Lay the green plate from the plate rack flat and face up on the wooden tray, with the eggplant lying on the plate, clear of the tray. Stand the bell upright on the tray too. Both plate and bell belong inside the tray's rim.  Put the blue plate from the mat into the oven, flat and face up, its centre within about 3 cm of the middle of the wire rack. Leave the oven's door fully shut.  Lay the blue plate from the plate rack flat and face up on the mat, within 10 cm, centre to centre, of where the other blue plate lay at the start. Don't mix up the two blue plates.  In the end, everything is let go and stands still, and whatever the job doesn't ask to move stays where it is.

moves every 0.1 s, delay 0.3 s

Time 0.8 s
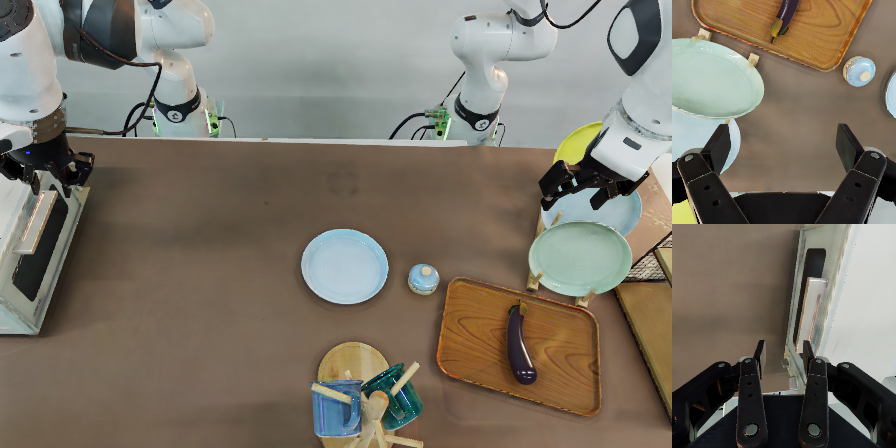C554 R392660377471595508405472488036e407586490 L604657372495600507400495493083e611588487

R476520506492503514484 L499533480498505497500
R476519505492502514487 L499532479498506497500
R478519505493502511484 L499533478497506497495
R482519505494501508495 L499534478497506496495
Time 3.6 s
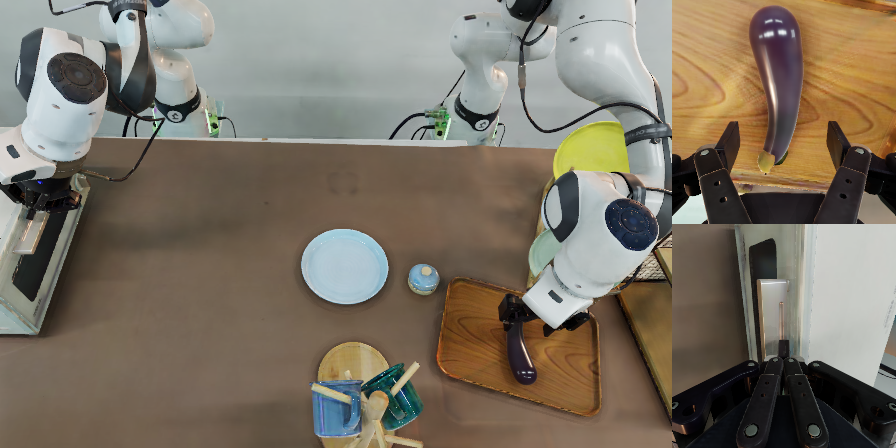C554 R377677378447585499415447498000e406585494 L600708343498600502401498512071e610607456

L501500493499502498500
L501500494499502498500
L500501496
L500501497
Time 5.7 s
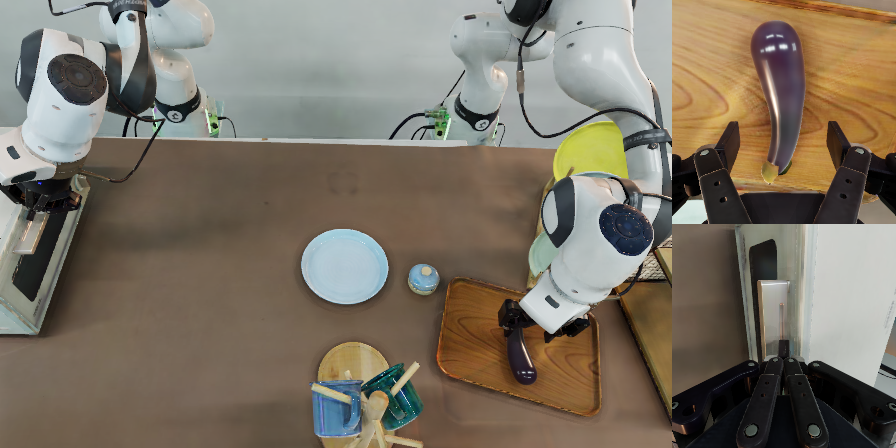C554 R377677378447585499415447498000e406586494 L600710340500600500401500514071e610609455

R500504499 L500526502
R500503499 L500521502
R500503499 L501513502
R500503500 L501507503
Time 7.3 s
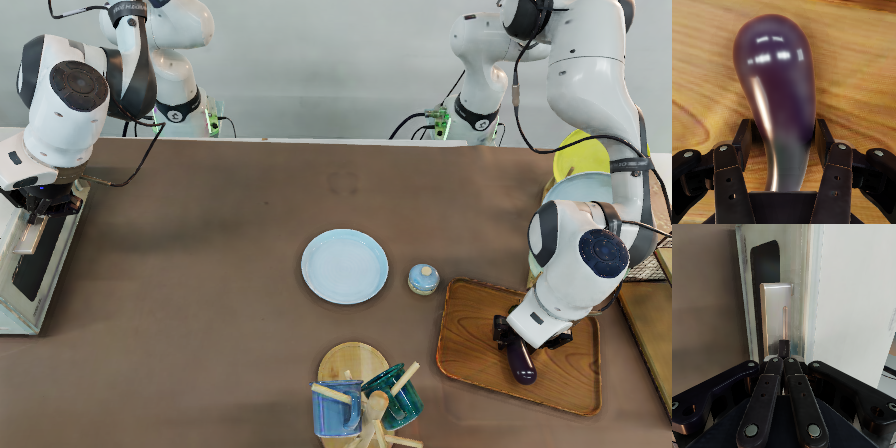C554 R376679378447585499415447498000e406586492 L600723340500600500401500515045e610613451

R500503502 L500501503501499500467
R500503502 L500501503501499500467
R500503502 L500501503
R500503502 L500501503
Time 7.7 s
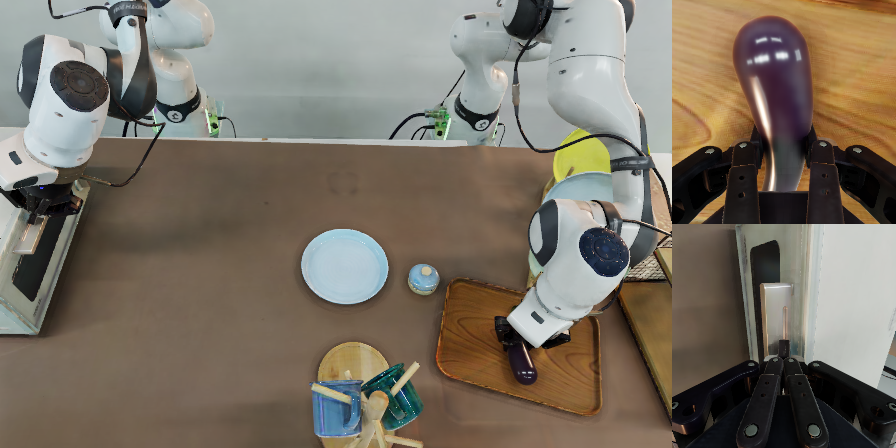C554 R376679378447585499415447498000e406586492 L600723340500600500401500515033e610613451

R500503502 L500501503
R500503502 L500501503
R500503502 L500493503
R500503502 L500487503
R500503502 L500484502
R500503502 L500480500
R500503502 L499478497
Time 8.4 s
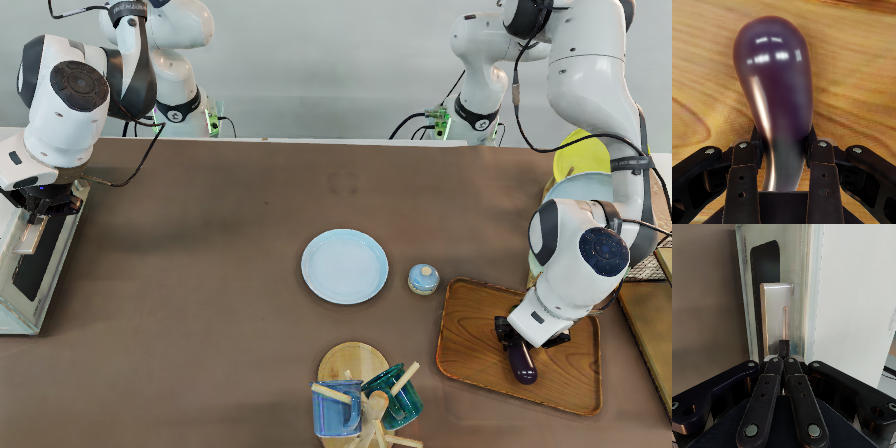C554 R376679378447585499415447498000e406586492 L600723340500600500401500514033e610612451

R500503502 L499478496
R500503502 L499478495
R500503502 L499479495
R500503502 L499481494
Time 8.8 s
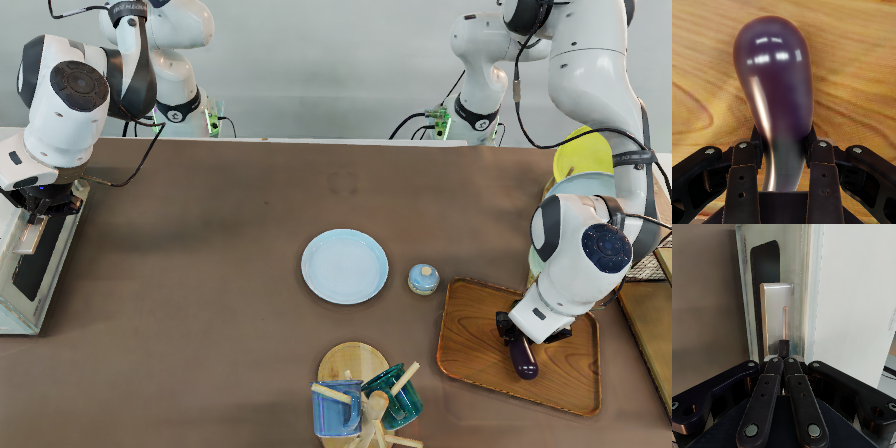C554 R376679378447585499415447498000e406586492 L600720342500600502401500514033e610611453

R500503502 L499482494
R500503502 L499483494
R500503502 L499486493
R500503502 L498488493
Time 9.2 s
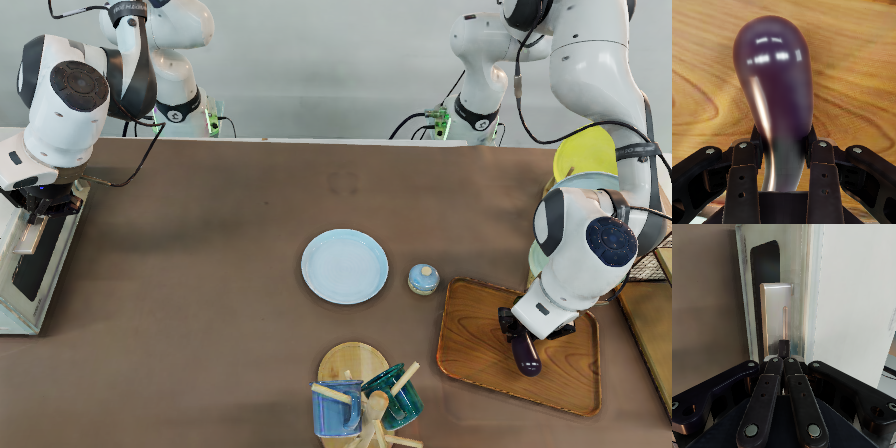C554 R376679378447585499415447498000e406586492 L600717342501600502401500514033e610610454

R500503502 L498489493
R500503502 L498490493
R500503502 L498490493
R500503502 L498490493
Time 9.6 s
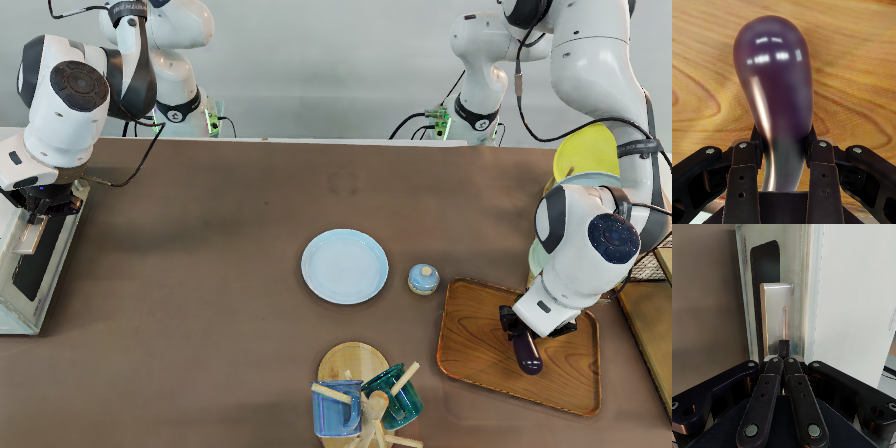C554 R376679378447585499415447498000e406586492 L600716342501600502401500514033e610609454

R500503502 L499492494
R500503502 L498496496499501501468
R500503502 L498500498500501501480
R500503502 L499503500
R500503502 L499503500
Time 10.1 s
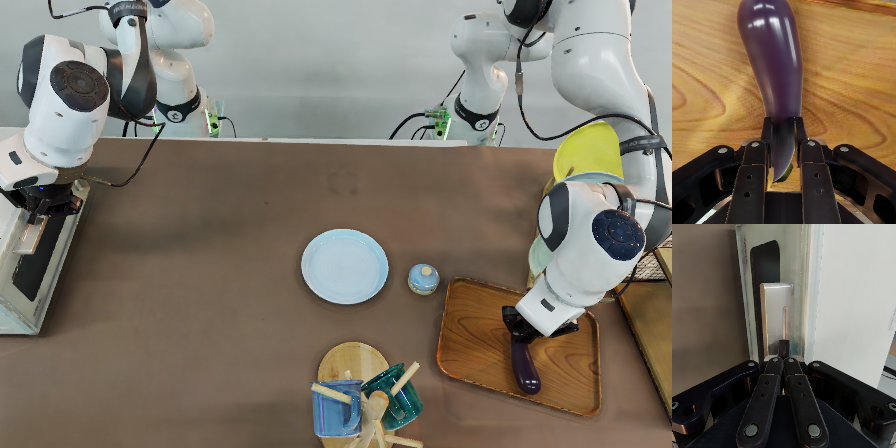C554 R376679378447585499415447498000e406586492 L600713341501600501401501514011e610609454

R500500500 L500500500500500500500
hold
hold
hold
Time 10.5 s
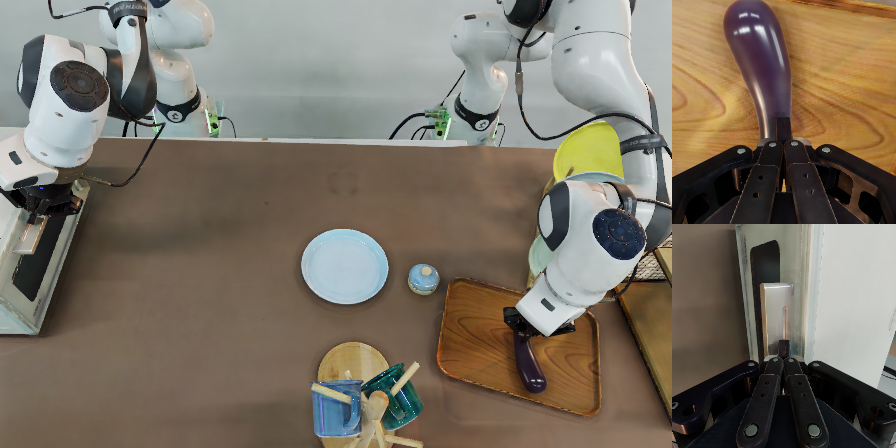C554 R376679378447585499415447498000e406586492 L600712341501600501401501514000e610609454

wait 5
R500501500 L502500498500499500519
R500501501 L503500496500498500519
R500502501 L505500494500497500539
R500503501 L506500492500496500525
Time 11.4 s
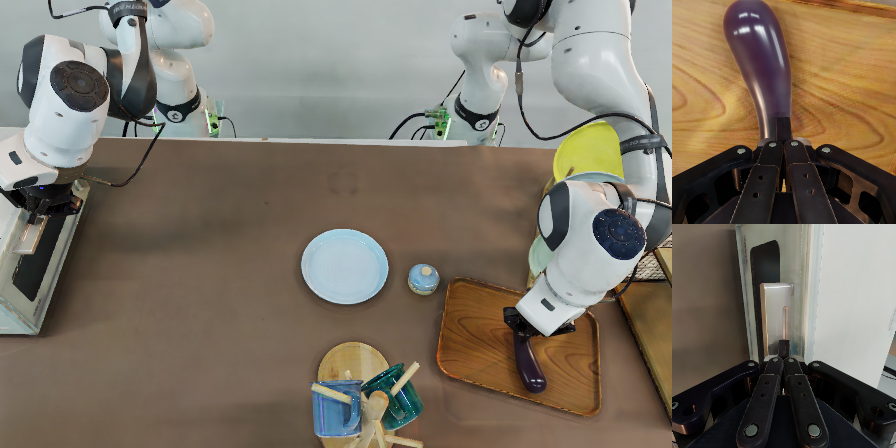C554 R376679378447585499415447498000e406586492 L600712341501600501401501514000e610609454

R500504501 L508502490500495500539
R500504502 L508503489500495501527
R500505502 L507507489500495501531
R500505502 L505511489500495501519
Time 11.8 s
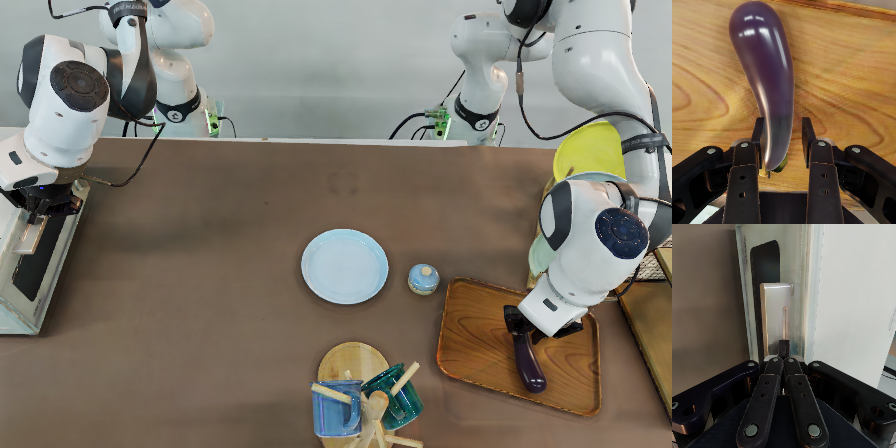C554 R376679378447585499415447498000e406586492 L601711340501600500401501513035e610609454

R500505502 L503519491500496501511
R500505502 L501524492500497501500
R500505502 L501529492
R500505502 L501531491
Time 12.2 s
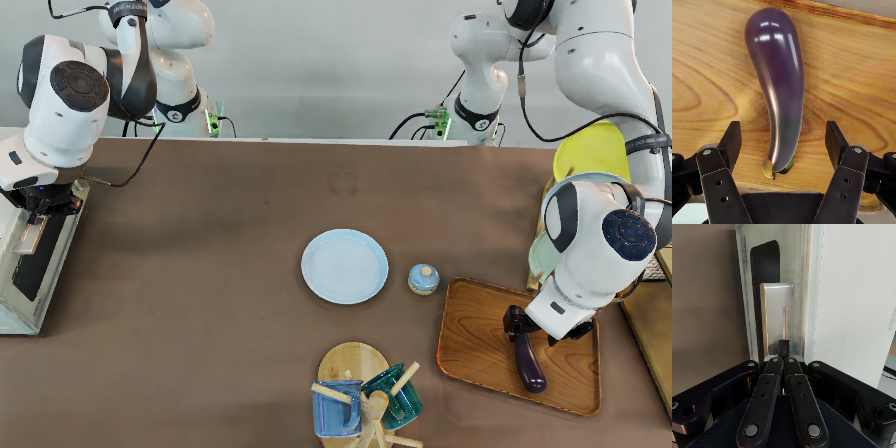C554 R376679378447585499415447498000e406586492 L603711339501600500400501510069e610610454

R500505502 L501529491
R500505502 L501526491
R500505502 L501519492
R500505502 L501512493
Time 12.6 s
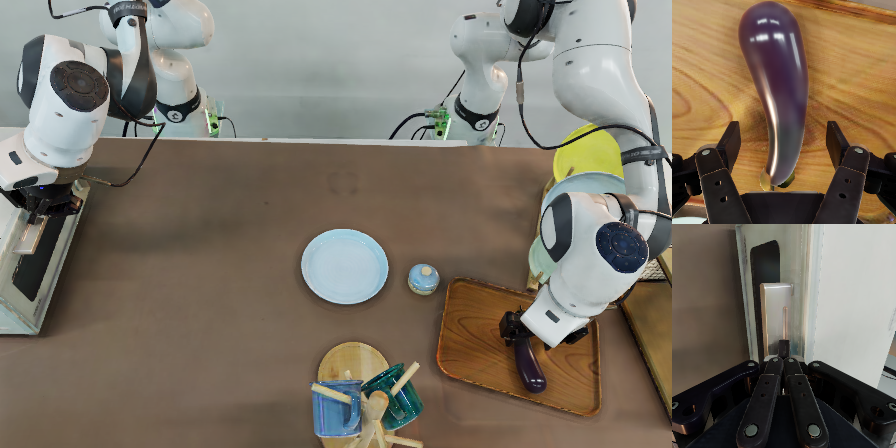C554 R376679378447585499415447498000e406586492 L603718339501600501400501509069e610612452

R500505502 L501508493
R500505502 L501505493
R500505502 L501505493498498501460
R500505502 L501505493498498501460
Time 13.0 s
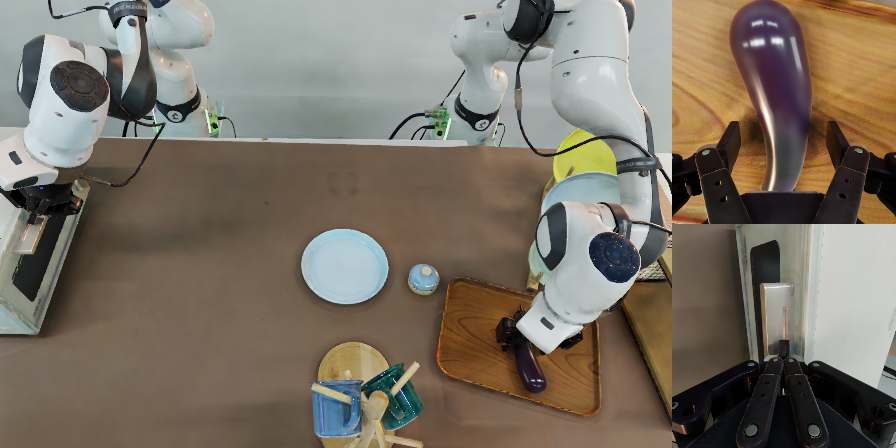C554 R376679378447585499415447498000e406586492 L603722339501600502400501509069e610614450

R500505502 L501506494499498501460
R500505502 L500506496500498501460
R500505502 L500504497500499501464
R500505502 L500504498500500501468
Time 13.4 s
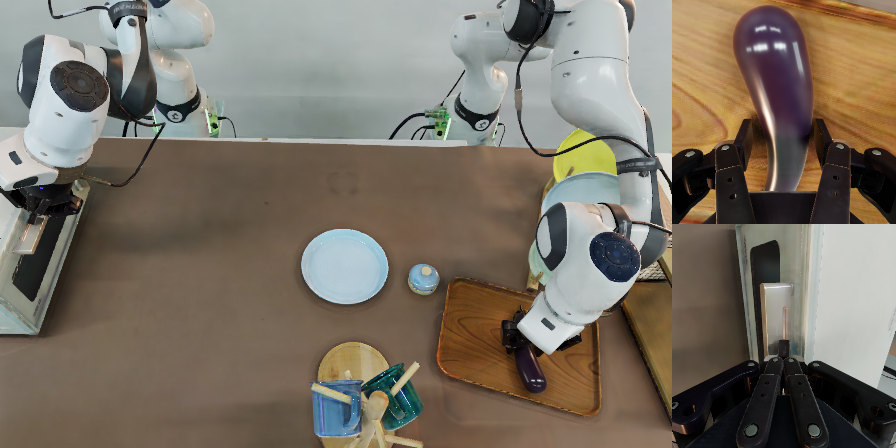C554 R376679378447585499415447498000e406586492 L603722338501600500400501509043e610614450

R500505502 L500504498500500500468
R500505502 L500504498500500500468
R500505502 L500504498
R500505502 L500504498
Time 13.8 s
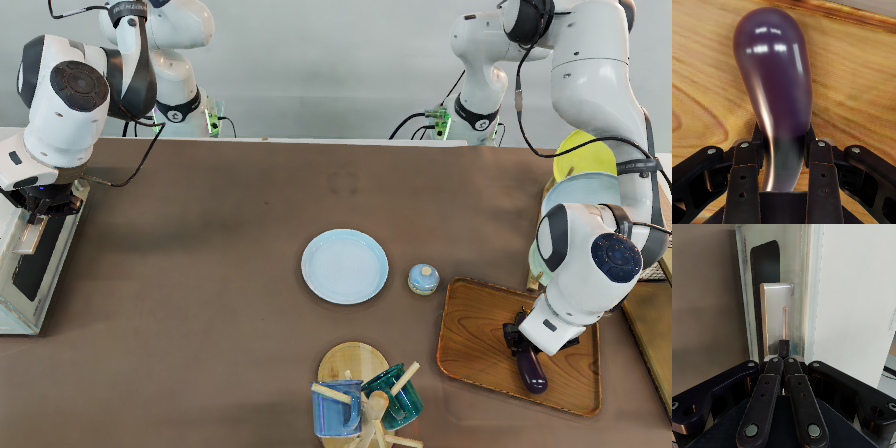C554 R376679378447585499415447498000e406586492 L603722337500600500400500507031e610614450

R500505502 L500504499
R500505502 L500504499
R500505502 L500496499
R500505502 L500490499
R500505502 L500487499
R500505502 L500483501
R500505502 L500479503
R500505502 L500477505
R500505502 L500476507
R500505502 L500475508
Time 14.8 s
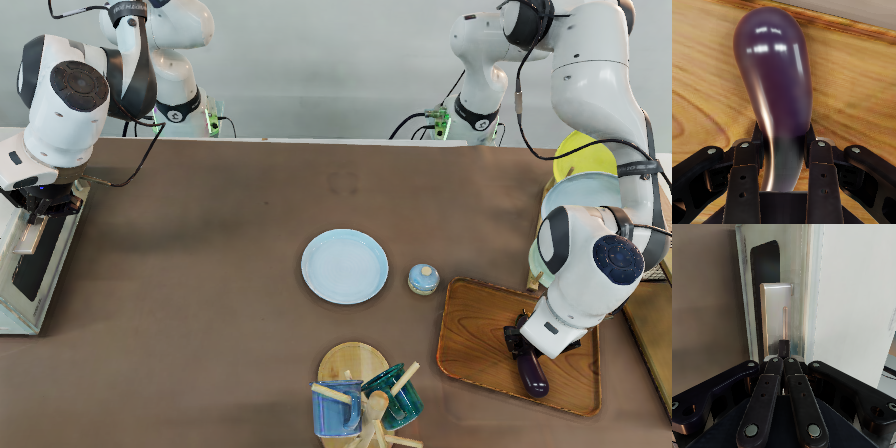C554 R376679378447585499415447498000e406586492 L603722336500600499400500507031e610615449

R500505502 L500476509
R500505502 L499476510
R500505502 L499476511
R500505502 L499478512
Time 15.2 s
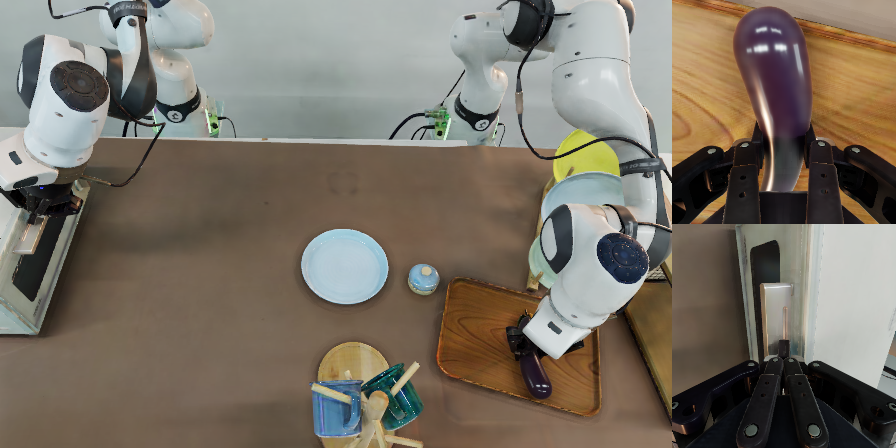C554 R376679378447585499415447498000e406586492 L603719334500600499400500507031e610615449

R500505502 L499480512
R500505502 L499481513
R500505502 L499481513
R500505502 L499481513
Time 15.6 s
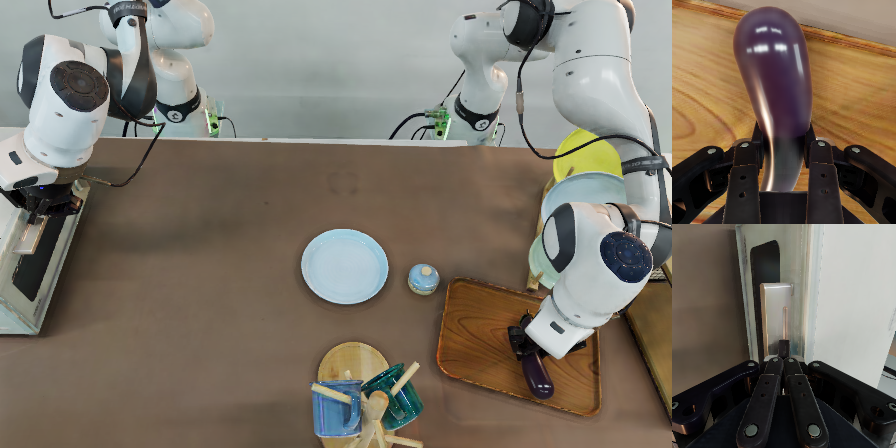C554 R376679378447585499415447498000e406586492 L603718334500600498400500507031e610615449

R500505502 L499481513
R500505502 L499482512
R500505502 L499486510
R500505502 L499493508
R500505502 L499500506
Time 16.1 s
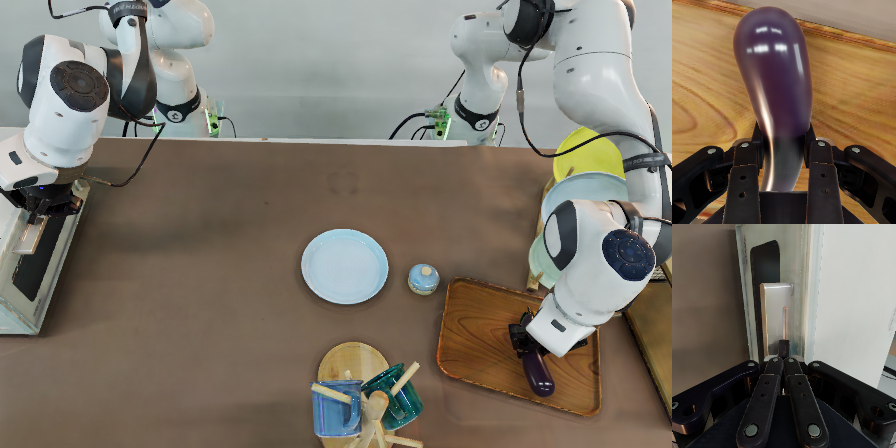C554 R376679378447585499415447498000e406586492 L603716335500600500400500507031e610614450

R500505502 L499504504
R500505502 L499505501
R500505502 L499503498
R500505502 L500501496
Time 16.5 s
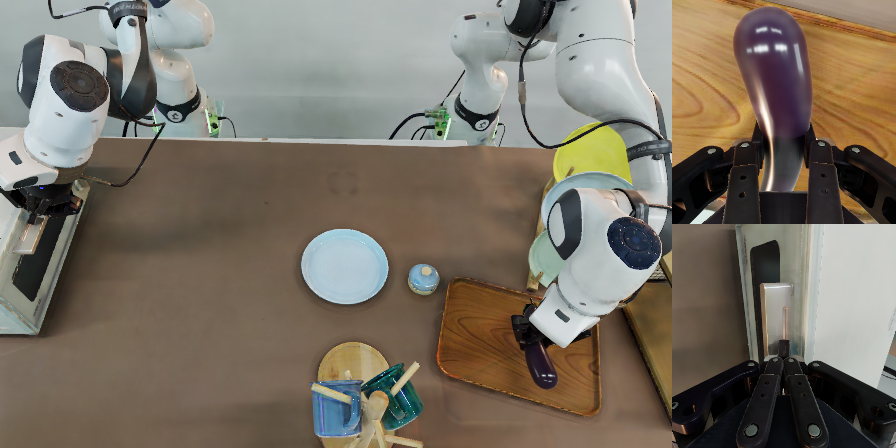C554 R376679378447585499415447498000e406586492 L603712337500600500400500507031e610612452

R500505502 L500500495
R500505502 L500500496
R500505502 L500500497
R500505502 L500501498
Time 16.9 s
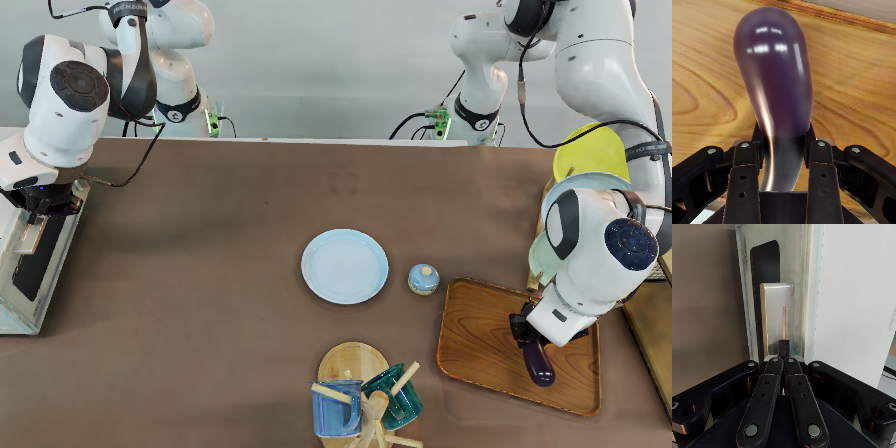C554 R376679378447585499415447498000e406586492 L603713338500600501400500507031e610612452

R500505502
R500505502
R500505502
R500505502
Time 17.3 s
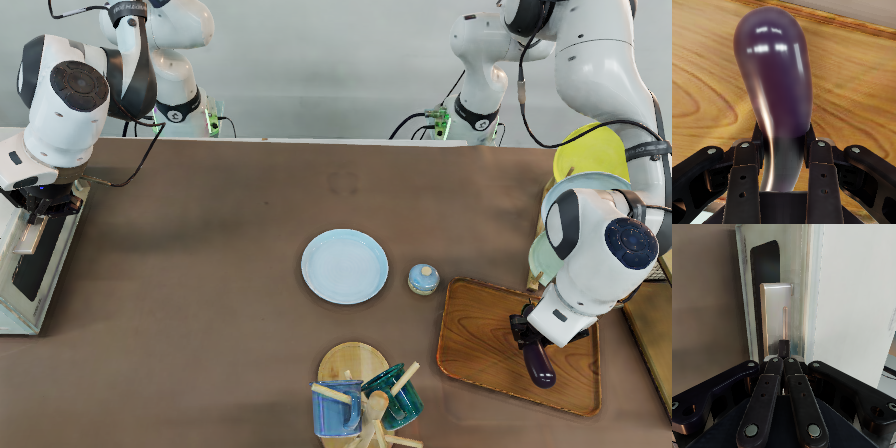C554 R376679378447585499415447498000e406586492 L603713337500600500400500507031e610612452

R500505502
R500505502
R500505502
R500505502
R500505502
R503506502 L498501506500496500490
R506506502 L496501512500491500490
R509507502 L493500521500486500490
R513508502 L492497529500482500490
R517509503 L492493535500480499490
R521510503 L493491539500479499490
R524512503 L493490540500479499490
R526513503 L493490541500479499490
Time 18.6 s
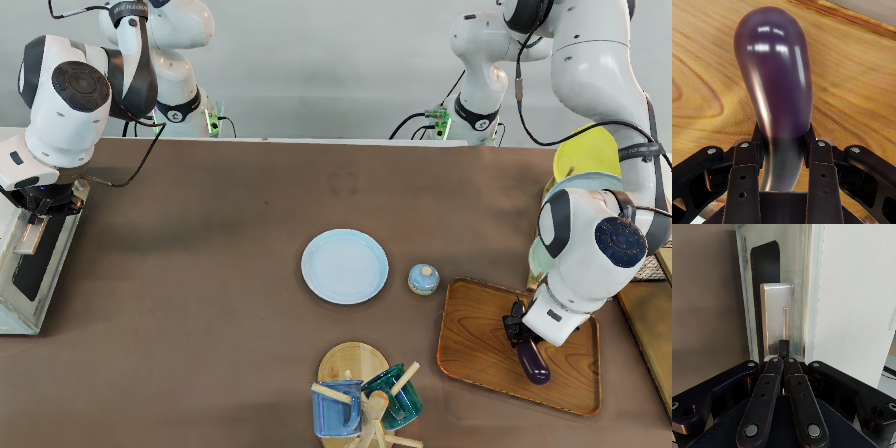C554 R377679378447585499415447498000e406586492 L600716340499600500400499495031e610610454

R527515504 L493491541500479499490
R528517504 L493492540500479499490
R528519504 L493493539500479500490
R528521504 L493493539500479500490
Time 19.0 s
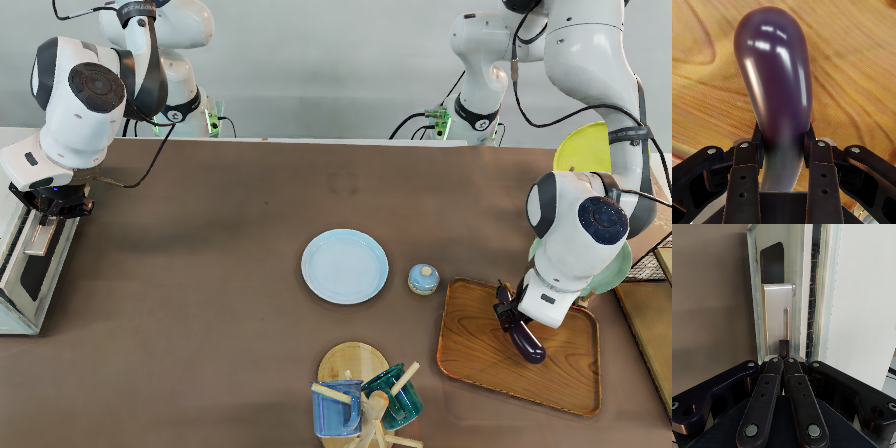C554 R382680377447584498416447498000e407586492 L597715349500600500403500475031e608604460

R528524504503501501500 L493493539500479500490
R527525504503502502500 L493492539500479499490
R525526503503502504500 L492492538499479499490
R522525503503502507500 L491492538499479499490
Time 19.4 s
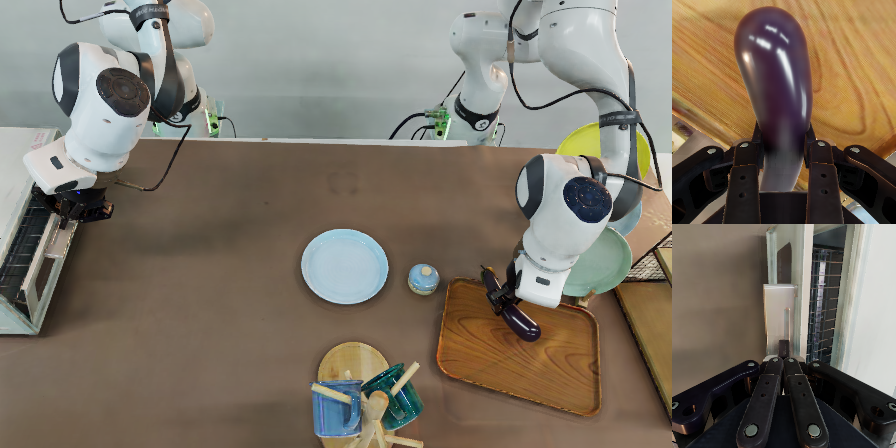C554 R389683378447585496415447498000e408586491 L595715358499600501410500456031e607599466

R517524503502502509500 L491492538499479500490
R514524503502502510500 L491492538499479500490
R512523503503502511500 L492492538499479500490
R510522502503502512500 L492492538500479500490
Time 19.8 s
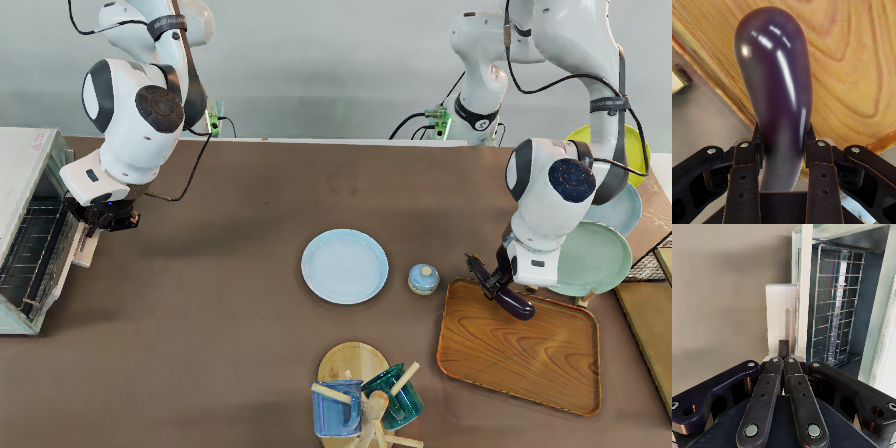C554 R399690378445583496417445498000e410587488 L592715367500600501421500438031e606595473

R507521502503502512500 L491491538500479500490
R505520502502503512500 L491491537499480500490
R503520501502503513500 L490491536499480500490
R502519501502503513500 L490492537499480500490
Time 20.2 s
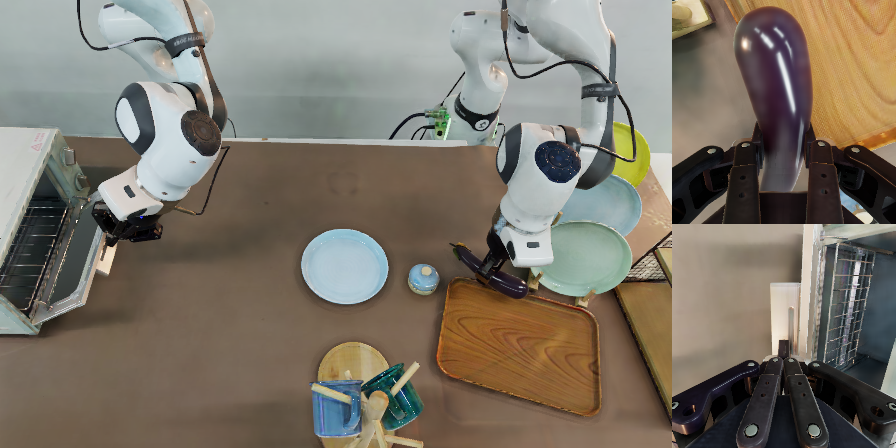C554 R405698378439579495421439498000e413589482 L590715376500600501436501423031e606592479

R500519500502503513500 L491492537499479500490
R499518500502504513500 L491493537499479500490
R498516499502503513500 L491497535499481500490
R497515498501503513500 L491501533499482500490
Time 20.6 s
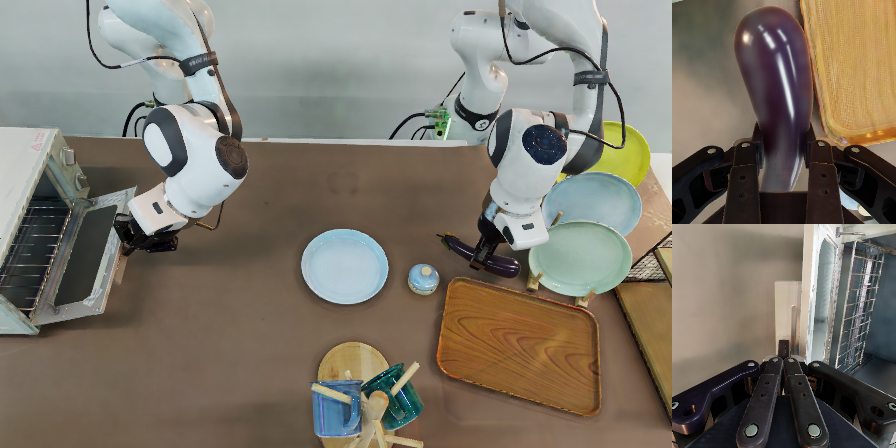C554 R409707379433574495426433498000e416592475 L587715385500600501452501412031e606589486

R496512497501503510500 L493507525499487500490
R496508496501503508500 L494511518499492500490
R496500494500502507500 L496507511499495500490
R496496493500502506500 L497507506
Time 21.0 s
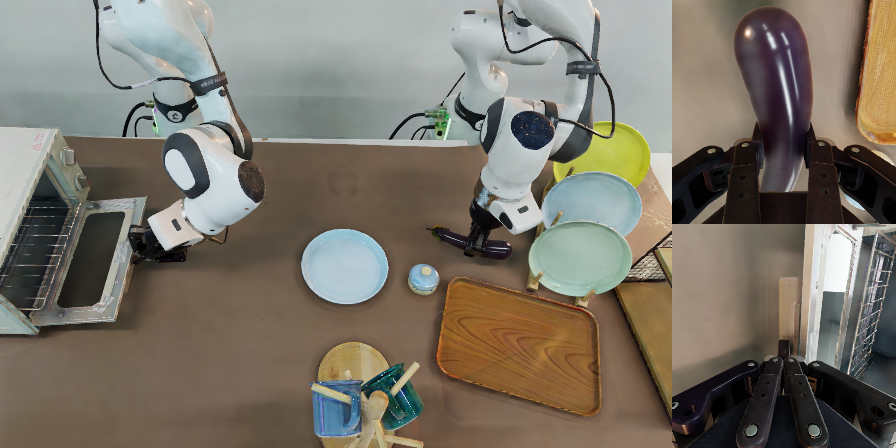C554 R411716380428569497431428497000e419597469 L585716394500600501470501405031e607587491

R496494493499501506500 L496507503
R496493493499501505500 L496508502
R496494493499501505500 L496509501
R496496493499501505500 L495509500
